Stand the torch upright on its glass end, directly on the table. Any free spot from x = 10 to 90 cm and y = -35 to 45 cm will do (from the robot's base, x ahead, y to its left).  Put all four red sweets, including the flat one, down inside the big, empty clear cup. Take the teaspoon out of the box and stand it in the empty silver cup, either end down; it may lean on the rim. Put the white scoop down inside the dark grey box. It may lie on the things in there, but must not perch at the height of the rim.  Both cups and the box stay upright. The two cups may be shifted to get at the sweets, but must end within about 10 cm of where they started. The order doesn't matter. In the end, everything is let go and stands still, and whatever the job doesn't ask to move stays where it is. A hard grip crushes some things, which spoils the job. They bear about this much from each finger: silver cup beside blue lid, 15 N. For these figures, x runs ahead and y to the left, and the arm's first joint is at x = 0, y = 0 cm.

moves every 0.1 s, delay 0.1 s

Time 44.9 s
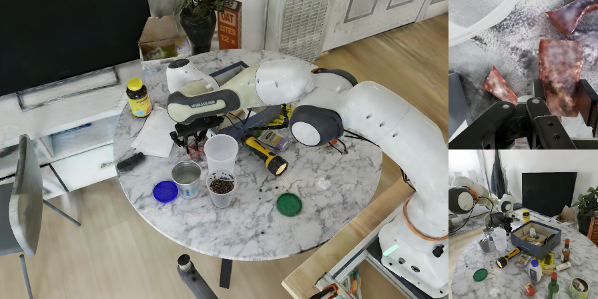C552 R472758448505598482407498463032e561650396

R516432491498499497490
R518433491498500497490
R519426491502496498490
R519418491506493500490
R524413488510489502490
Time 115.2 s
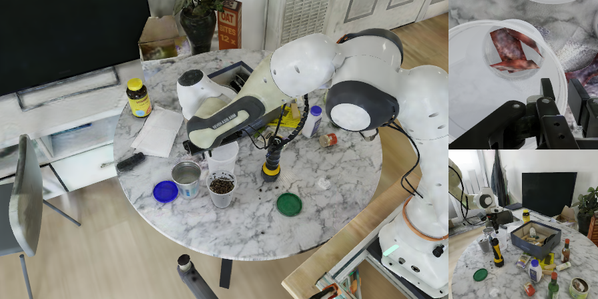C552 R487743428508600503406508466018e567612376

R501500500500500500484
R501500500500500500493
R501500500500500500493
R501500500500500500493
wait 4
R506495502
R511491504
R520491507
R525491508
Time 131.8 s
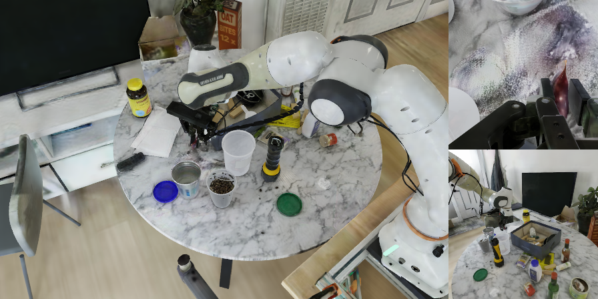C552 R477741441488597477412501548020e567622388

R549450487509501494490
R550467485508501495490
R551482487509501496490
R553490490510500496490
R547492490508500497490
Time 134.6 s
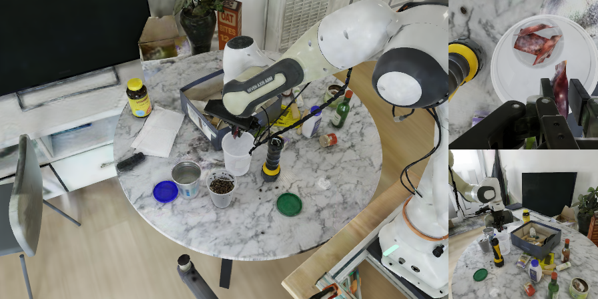C552 R512726438501600499413501549020e586595373

R502496497
R501496497
R500497498
hold
hold
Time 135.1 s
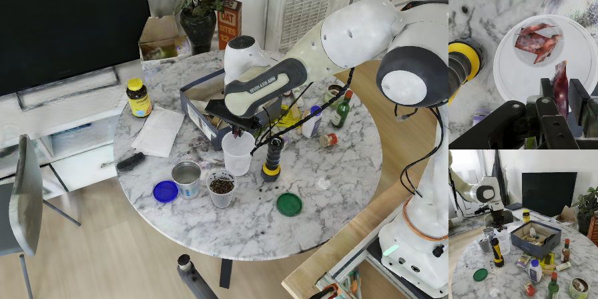C552 R512725438500600500413500549020e587594373

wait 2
R501516499
R503530499
R502534499
R500544500
R498549501
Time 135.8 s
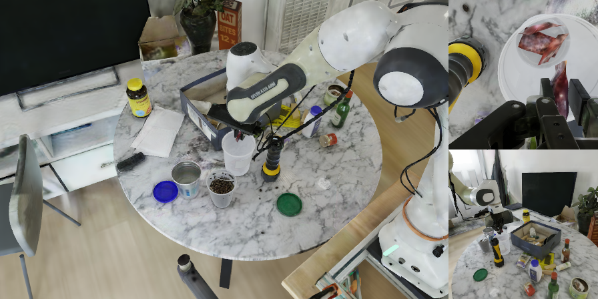C552 R514730437501600501413500549020e585595373

R497553501
R496553502
R496550503
R495536504
R493522505498498502490
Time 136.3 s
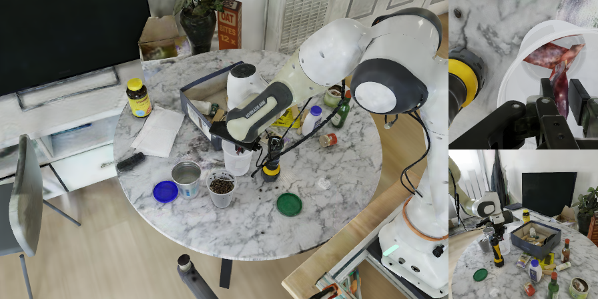C552 R515747436502600502413501550020e578602376

R491511506498498502490
R491506506498498502490
R491505505498498502514
R492506504498498502508
R493507504498499502508
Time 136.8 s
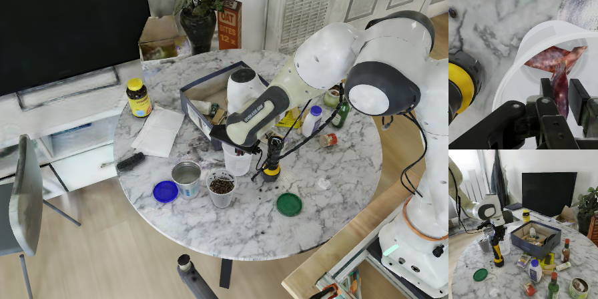C552 R515749437501600502413500550024e576603377

R493507504497499501500
R494507503497499501500
R494507503497499501500
R494507503497499501500
R494507503497499501500
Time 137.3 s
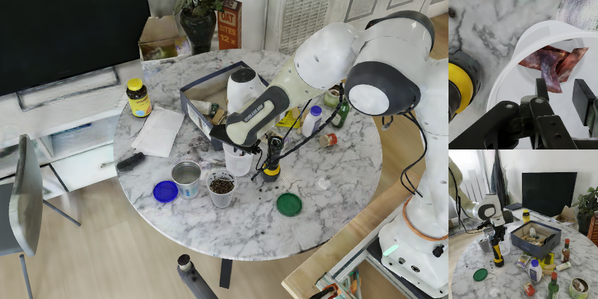C552 R515749437501600503413500550028e576604377

R494507503497499501500
R495507503
R496496503
R498485501
R498468500
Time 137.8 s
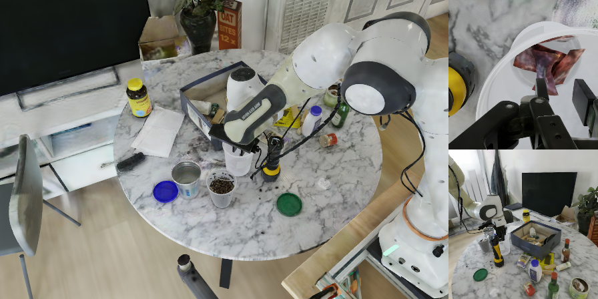C552 R514750438500600501413500549028e576604378

R500455499500499500500
R502439506500498500500
R504428513
R504438524501497499500
R503452533501497498500
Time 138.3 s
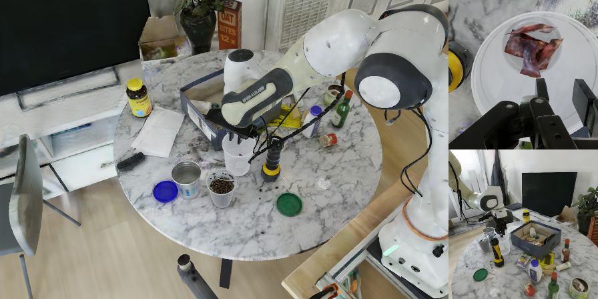C552 R511735441498600499412499548028e581600377

R503468537501497498500
R502488542501498497500
R500501545501498497500
R498511547501498497500
R495519547501498497500
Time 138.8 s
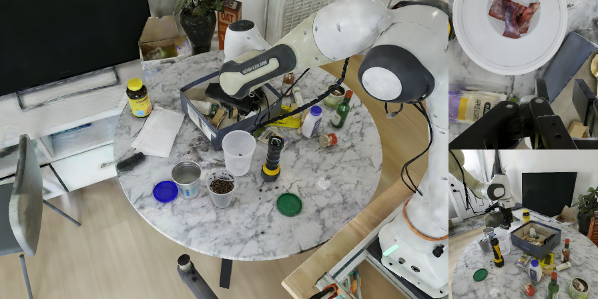C552 R510724455498600500411498546028e583600381

R492524545500498498500
R490525543
R489527542500498499500
R488528542
R488528541500498499500
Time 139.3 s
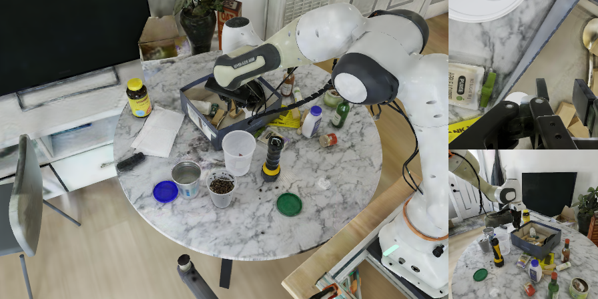C552 R509733472499600500410499544028e576611390

R488530539
R488532538500498499500
R488533537
R489536534
R490535529500498500500
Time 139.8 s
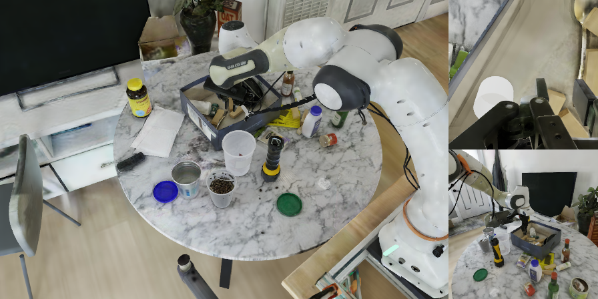C552 R507745485500600500409500542028e572626399

R490532524
R491526519
R491516514
R492512509
R493510505
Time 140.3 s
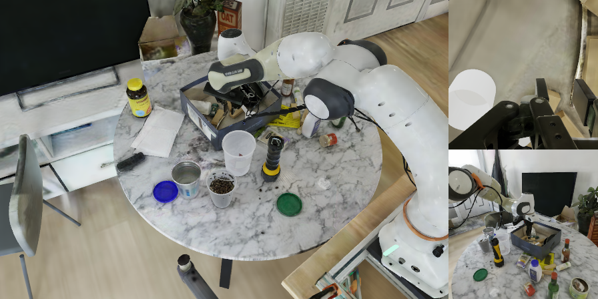C552 R506757492499600499409500541028e571639405

R495509503
R496509502
R497508502
R497507502
R497507502
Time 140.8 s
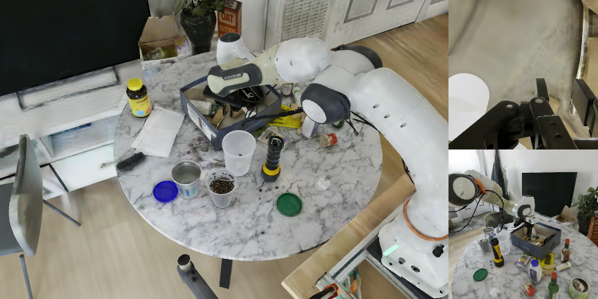C552 R505761493500600499409500541028e570644407

R496506502
R496503502
R496501502
R496499502
R497497502
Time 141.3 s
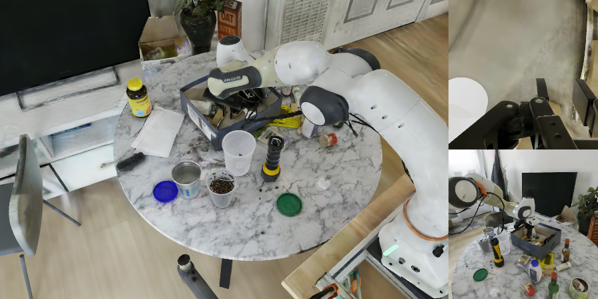C552 R505764493500600499409500541028e570646407

R497497502
R498498502
R498498501
R499499501
hold
hold
hold
R499499501
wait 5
R500505500
R501510500
R501513500
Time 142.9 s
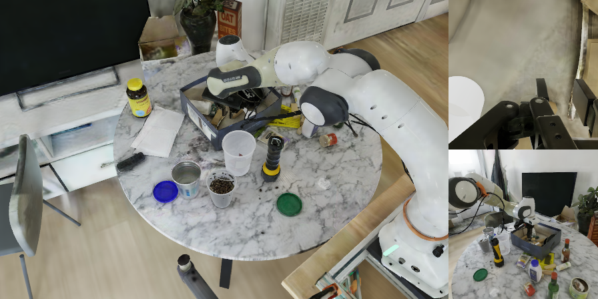C552 R505763493499600499409500541028e570647407

R501513500
R500512501
R499510502
R498509502
R498509502
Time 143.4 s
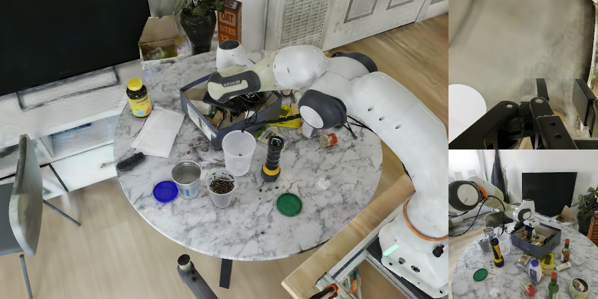C552 R505768492500600499408501540028e570649407

R498506503
R498504503
R498501503
R498500503
R499500502
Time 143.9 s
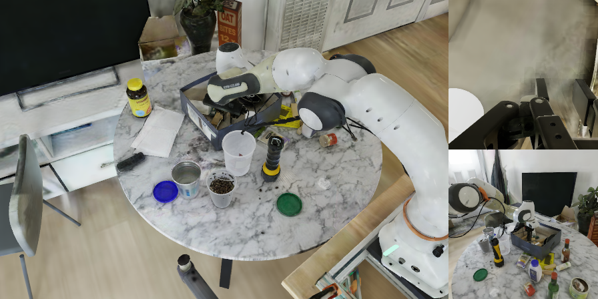C552 R505770492501600499408501540028e570651408

R499500502
R499500502
R499500502
R499500502
R499500502
R499500502
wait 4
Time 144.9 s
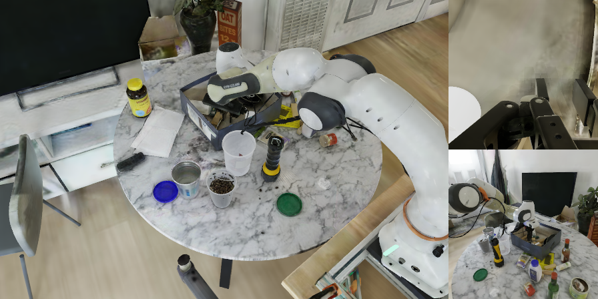C552 R505770493500600500408500540028e570651408

hold
hold
R500500500500499499517
R501500500500499499517
R501500500500499499513
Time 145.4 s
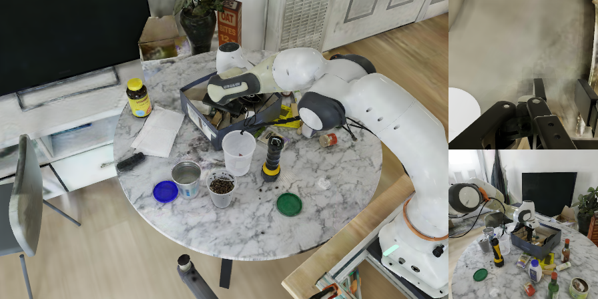C552 R505770493500600500409500541037e570651408

hold
hold
hold
hold
hold
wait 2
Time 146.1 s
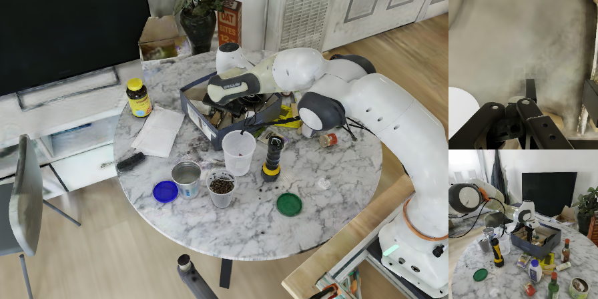C552 R505770493500600500409500541045e570651408

hold
R500502499
R500505499
R500506499
R500506499
R500506499
